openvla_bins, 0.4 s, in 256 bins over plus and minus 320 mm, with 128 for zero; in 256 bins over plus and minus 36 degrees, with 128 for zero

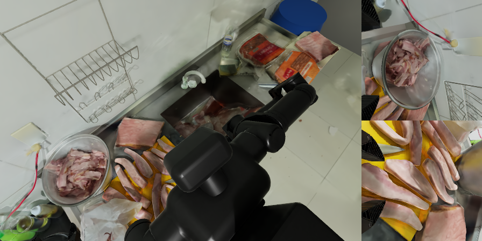R 29 197 955, -75 37 55, -3 -85 53, 64. L -418 366 638, -29 -42 86, 93 -33 15, 105. Camera 1033, 0 -46 -89

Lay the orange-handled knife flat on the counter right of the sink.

147 143 119 131 122 96 156 128 128 128 128 128 128 255
